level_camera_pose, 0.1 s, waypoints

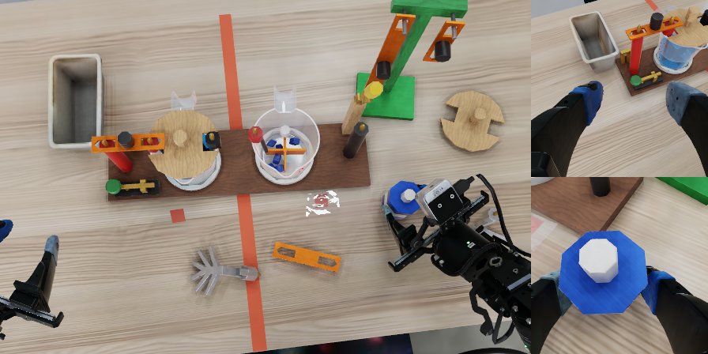R 197 786 163, -49 57 66, 81 1 59, 44. L -270 627 89, 29 41 87, 95 0 -32, 49. Camera 817, 0 97 25, 100 0 0
R549696291451557566581501559044 L432657272529541587595500468049

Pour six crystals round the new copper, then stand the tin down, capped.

R549697290451557565580500560070 L433657272529540587595500468050
